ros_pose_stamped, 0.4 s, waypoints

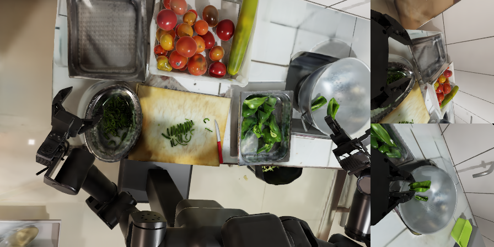R 402 -575 292, 56 -22 -80, -47 -88 -8, 29. L 370 443 272, 75 -32 -59, -38 -92 2, 103. Camera 385 339 1195, -8 -26 -96, 14 -96 25
right_pose: {position: {x: 0.4022, y: -0.5746, z: 0.2921}, orientation: {x: 0.918, y: -0.242, z: 0.313, w: 0.040}}
right_gripper: {position: 0.0287}
left_pose: {position: {x: 0.3704, y: 0.4428, z: 0.2725}, orientation: {x: 0.874, y: -0.169, z: 0.445, w: 0.096}}
left_gripper: {position: 0.1030}

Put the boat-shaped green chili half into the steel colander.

right_pose: {position: {x: 0.4616, y: -0.6249, z: 0.2568}, orientation: {x: 0.897, y: -0.318, z: 0.300, w: 0.060}}
right_gripper: {position: 0.0241}
